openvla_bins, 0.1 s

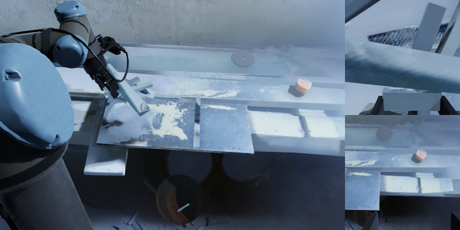R 379 -66 435, 5 7 100, 100 3 -6, 88. L -229 -84 882, 17 62 76, 74 43 -52, 69. Camera 762, -2 -53 -85

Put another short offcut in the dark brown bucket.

128 128 128 128 128 128 255 128 125 124 128 128 128 85
